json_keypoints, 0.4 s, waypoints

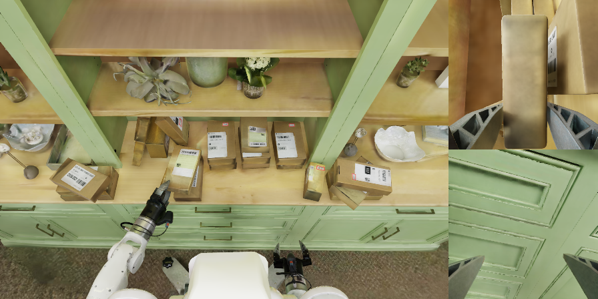R 301 -267 -145, 90 -8 -42, 3 -97 25, 87. L 478 228 87, 92 -38 -6, -5 3 -100, 40. Camera -3 3 1085, 54 0 -84, -1 -100 -1
{"right": {"points": [192.7, -257.7, -94.4, 299.3, -215.3, -158.2, 303.0, -318.5, -131.6]}, "left": {"points": [367.0, 273.9, 93.5, 476.2, 229.0, 56.7, 479.2, 227.0, 116.3]}}

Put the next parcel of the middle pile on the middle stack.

{"left": {"points": [397.4, 171.6, 169.1, 515.3, 146.9, 168.2, 513.7, 146.7, 188.1]}}
